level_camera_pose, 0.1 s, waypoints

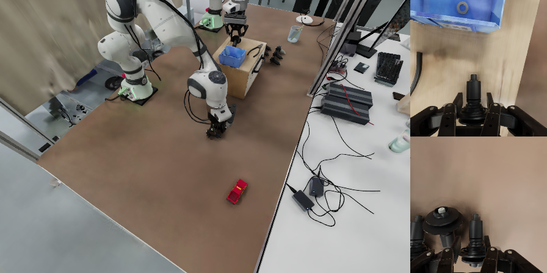R 36 807 601, 0 100 0, -27 0 -96, 41. L 174 607 1159, 0 100 1, -95 0 30, 42. Camera 858, -2 82 57, 100 2 0
R509702400500600500473500404041 L543652540500600501405500530042

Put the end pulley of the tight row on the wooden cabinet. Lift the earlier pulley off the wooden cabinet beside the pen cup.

R511708399500600500473500404042 L544657538500600500405500531042
